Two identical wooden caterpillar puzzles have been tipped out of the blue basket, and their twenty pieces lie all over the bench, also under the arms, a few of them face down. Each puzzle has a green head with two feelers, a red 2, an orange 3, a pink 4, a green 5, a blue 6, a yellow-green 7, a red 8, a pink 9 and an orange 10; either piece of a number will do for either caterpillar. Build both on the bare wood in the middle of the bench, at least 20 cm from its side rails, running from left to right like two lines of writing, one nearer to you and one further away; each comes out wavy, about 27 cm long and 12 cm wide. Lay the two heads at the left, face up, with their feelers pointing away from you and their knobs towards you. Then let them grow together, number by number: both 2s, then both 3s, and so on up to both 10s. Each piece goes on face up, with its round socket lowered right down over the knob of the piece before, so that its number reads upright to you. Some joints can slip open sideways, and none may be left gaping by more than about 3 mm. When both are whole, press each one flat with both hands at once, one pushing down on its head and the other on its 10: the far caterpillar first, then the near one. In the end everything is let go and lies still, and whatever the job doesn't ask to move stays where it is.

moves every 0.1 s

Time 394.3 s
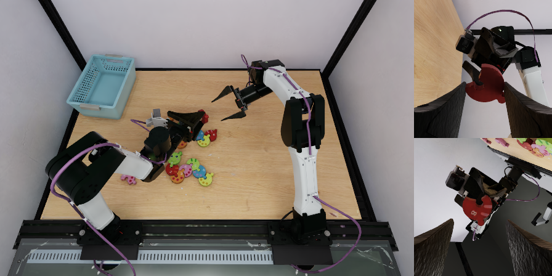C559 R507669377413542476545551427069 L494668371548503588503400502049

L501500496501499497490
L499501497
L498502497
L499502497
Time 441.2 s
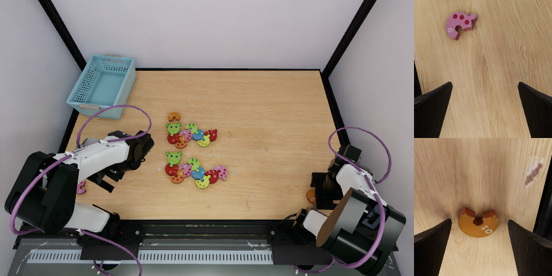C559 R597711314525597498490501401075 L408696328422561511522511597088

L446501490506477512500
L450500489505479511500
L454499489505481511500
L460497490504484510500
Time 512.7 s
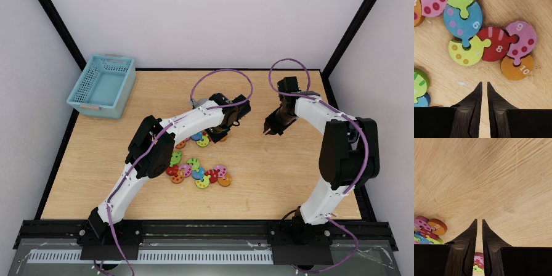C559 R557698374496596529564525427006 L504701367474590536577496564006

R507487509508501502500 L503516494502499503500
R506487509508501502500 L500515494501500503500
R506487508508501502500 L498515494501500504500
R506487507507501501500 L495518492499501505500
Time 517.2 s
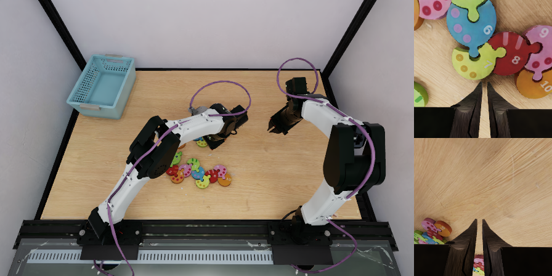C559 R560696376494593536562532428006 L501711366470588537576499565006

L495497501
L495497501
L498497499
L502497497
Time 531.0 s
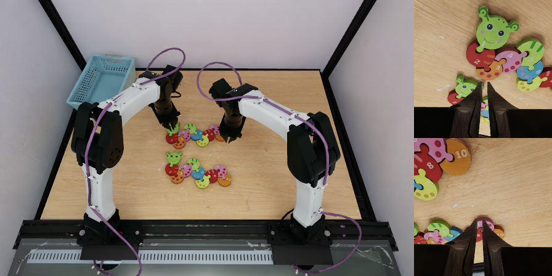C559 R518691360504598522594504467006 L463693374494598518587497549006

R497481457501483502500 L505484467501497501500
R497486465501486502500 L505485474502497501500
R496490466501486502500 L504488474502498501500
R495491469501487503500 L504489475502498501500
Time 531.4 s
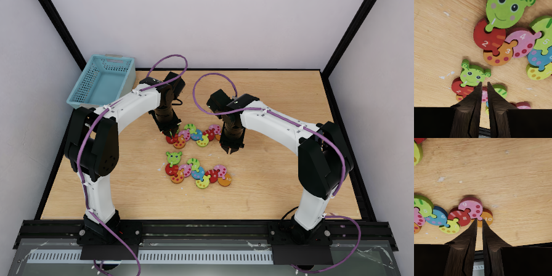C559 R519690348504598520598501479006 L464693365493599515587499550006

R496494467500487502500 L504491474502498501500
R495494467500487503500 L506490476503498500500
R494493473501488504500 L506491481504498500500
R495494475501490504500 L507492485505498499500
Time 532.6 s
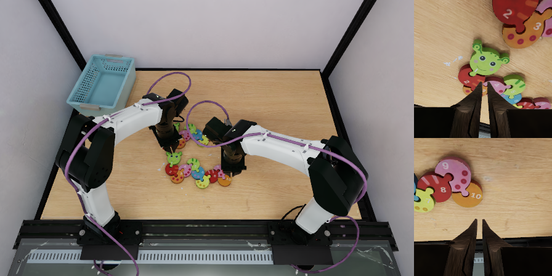C559 R520696330504598518600497498006 L465698352491599512587502550006

R493498498501497505500 L503494502505499500500
R493498499501497505500 L503494501504499500500
R494497498501497505500 L503493501504499500500
R494496498500497504500 L503492502504499500500
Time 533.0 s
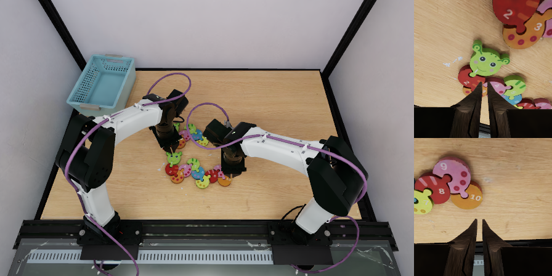C559 R520698329503598518600497498006 L465698352491599512587502550006

R494494498500497504500 L503492501504499500500
R493493499500497505500 L503492502504499500500
R493493499500497505500 L503492502504499500500
R493493499500497505500 L502493502504499500500
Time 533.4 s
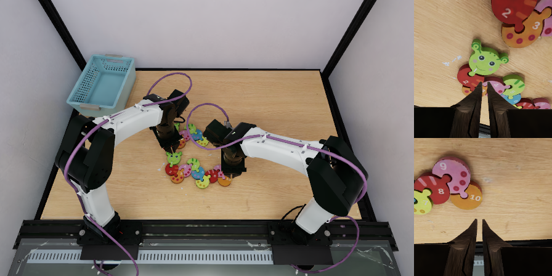C559 R520698329503598518600497499006 L466698352491599513587501550006

R494492499500497504500 L501494502503499500500
R495493499501498504500 L500497501
R495493500501499503500
R496495500
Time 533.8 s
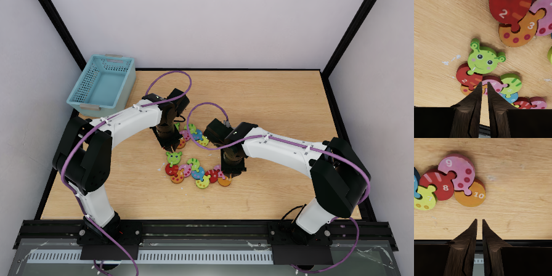C559 R519696329500598519600500500006 L466696353491598516586500551006

R498498500
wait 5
R498502502501500501500 L501504501
R497504503 L502506502501500499500
R496511504 L503512503
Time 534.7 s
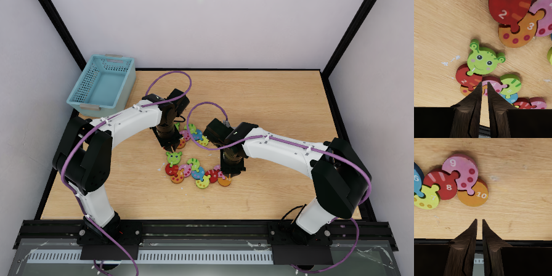C559 R518696329499598519600501501006 L466696353491598516586500551006

R497518503501500501500 L503518503
R499526501 L504524504
R501534499 L504529503
R503534498498500497500 L502531501
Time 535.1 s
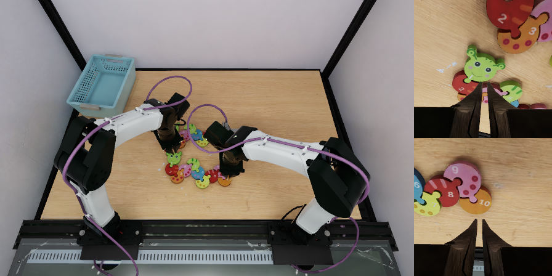C559 R517701330497598521600503501006 L466702353492598517586498551006

R503531497498500497500 L500529499498500500500
R503525497498500498500 L501522500
R503521498 L502518502
R504518497498500497500 L501516500498500500500
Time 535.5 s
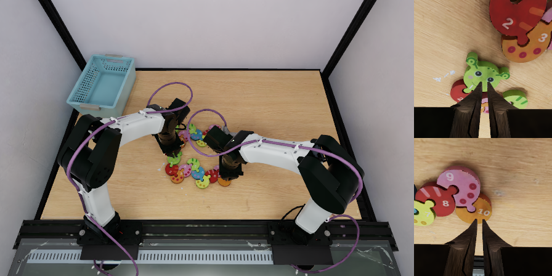C559 R517706330497598520600503501006 L466707353492598517586499551006

R506517496497500496500 L499515498497500501500
R510518493496500495500 L496516494495500502500
R513519491495500494500 L494518491494500503500
R514519489495500493500 L493519490493500504500
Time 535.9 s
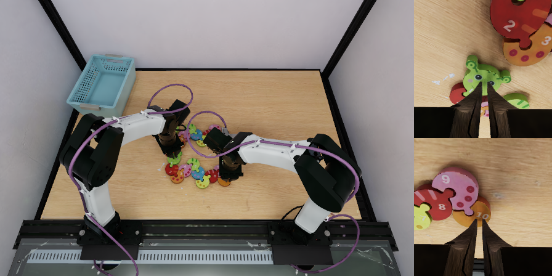C559 R518708329498598520600502501006 L466708353491598517586499551006

R514519489495500493500 L492521488492500505500
R514519489495500493500 L491522487492500505500
R515519489495500493500 L491522487492500505500
R515519489495500493500 L491522487492500505500
R515519489495500493500 L491522487492500505500
R515519489495500493500 L491522487492500505500
R515519489495500493500 L491522487492500505500
R513517491495500494500 L492519489493500504500
R511515492496500495500 L494516491494500503500
R507511495497500496500 L497512495496500502500
R504507497498500498500 L500507499497500501500
R504507497 L500507499
R504508497 L499507498
R504508497 L499507498
R504508497 L499508498
R504508497 L499507498
R504508497 L499507498
R504508497 L499507499
R504508497498500498500 L499508498
R504508497 L499507498
R504508497 L499508498
R504508497 L499507498
R504507497 L499507498
R504507497 L499508498
R504506498 L500506499498500501500
R503505498 L500505499
R504503497 L499503498
R505502496 L499502498
R504490497500500499500 L499491498499500500500
R504478497501500501500 L499479498500500499500
R500462500504500504500 L501463501504500497500
R495447504507500507500 L504448506508500494500
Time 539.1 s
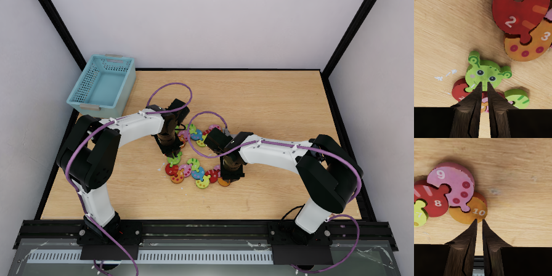C559 R519707328499598519600501501006 L466706352492598517586499551006

R496445508507501508500 L503449508508500494500
R498450512507501508500 L500457509507499495500
R514462511503503503526 L483474498500498499518
R529469508499505500526 L468486488495497502518
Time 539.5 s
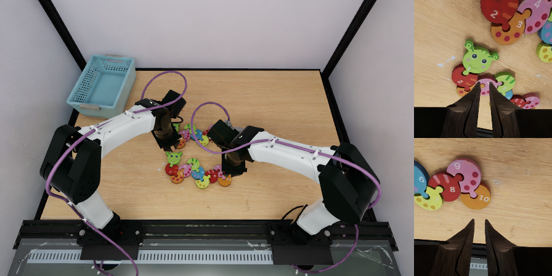C559 R518696330493597524600507502013 L467694353497597526586490550011

R527473508499505499518 L470490488494497502513
R527471509500505500518 L464489485494497502520
R525470509501504500517 L462488483493497502519
R521472509501504501513 L466490484493498502513
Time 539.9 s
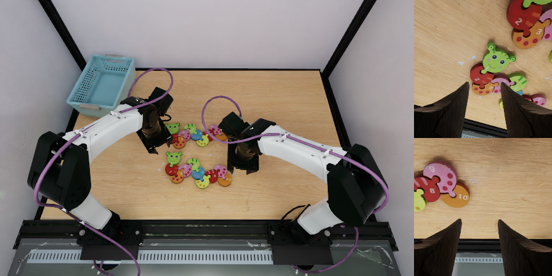C559 R528693332498598520600503495048 L456690351493597523582493556042

R524472511501505500514 L464489484493497502515
R524473511501505500513 L466491484493497501514
R524474511501505500519 L465492484493497501520
R524474510501505500511 L465491485493497501511
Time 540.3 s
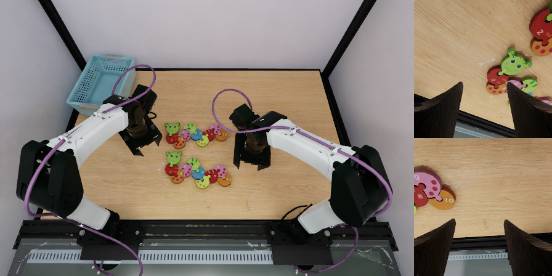C559 R534691335501598518599501490064 L447687349490598520579495561058

R520475509501504500517 L471492487494498500516
R518475508502503501510 L475494487494499500509
R515477507502503501515 L479495487494500500514
R513478506502503501509 L482496488494500500508
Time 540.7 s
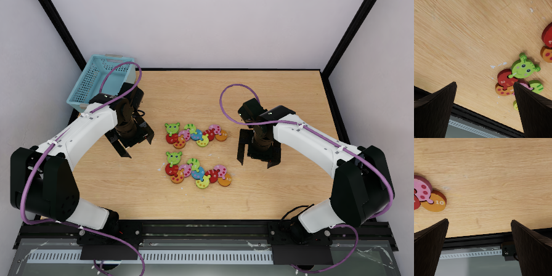C559 R541689337504599515599498485086 L438684347488598518576498565078

R509479505503502501506 L488497489495501499506
R507479506503502502500 L489497490495500499508
R507480506504502502500 L490497491496500499507
R507480506504502502500 L491497492496500499505
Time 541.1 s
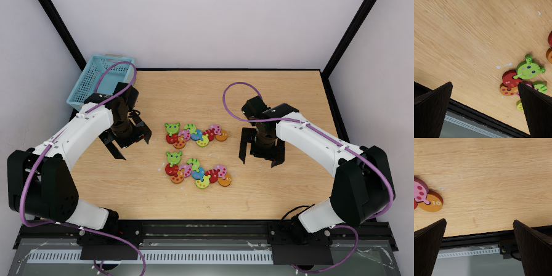C559 R542688337505599514599498484089 L436684346487598516575499566087

R506479507504502502500 L491497492496500499500
R506479507504502502500 L490497492496501499500
R504479507505502502500 L490497493496500499500
R503481505504502502500 L490497493497500498500
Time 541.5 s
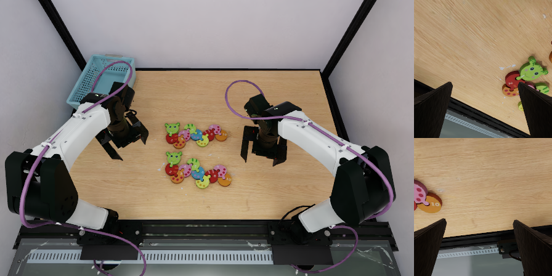C559 R544687338505599514599498483089 L433683346487598515574500567088

R502482504504501502500 L494497494497501498500
R502482504504501502500 L496497494497501498500
R502482504504501502500 L498498494497502498500
R501482504504502502500 L499499494497501498500
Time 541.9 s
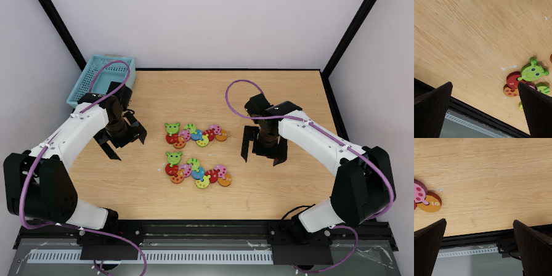C559 R544686338505599514599498483089 L432683346487598515574500567088

R501484504504501502500 L499499495497501498500
R501489502503501501500 L499499495497501498500
R501496500 L499499495498501498500
L500499497
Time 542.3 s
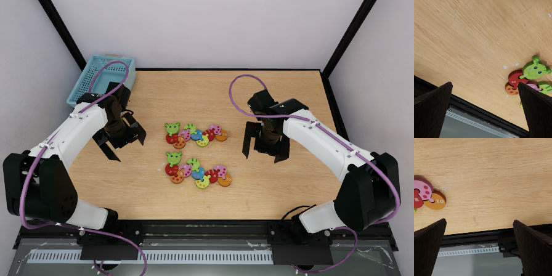C559 R544682339503598518598500482089 L432683344488598513574500567088

hold
hold
hold
hold
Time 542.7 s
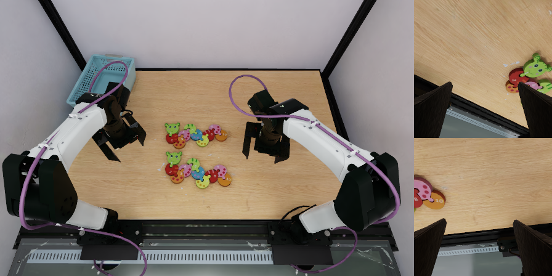C559 R544682339503598517598500482089 L432683344489599512575500567088

hold
hold
hold
hold
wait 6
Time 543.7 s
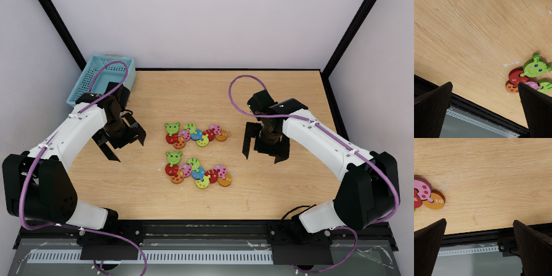C559 R544683339503598517598500482089 L432683344489599512575500567088

hold
hold
hold
hold
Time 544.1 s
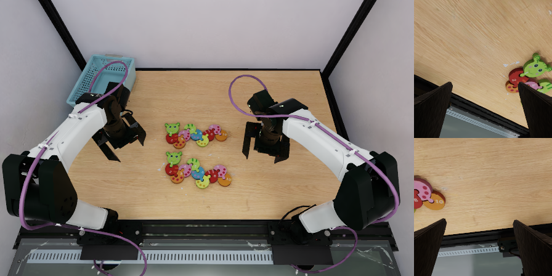C559 R544683339503598517598500482089 L432683344489599512575500567088

hold
hold
hold
hold
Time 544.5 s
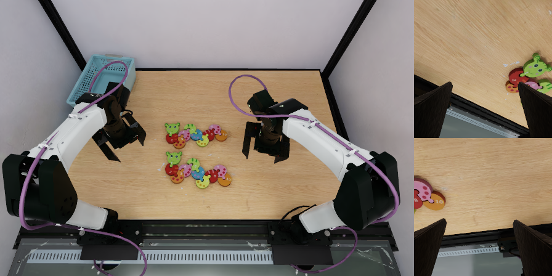C559 R544683339503598518598500482089 L432683344489599512575500567088

done
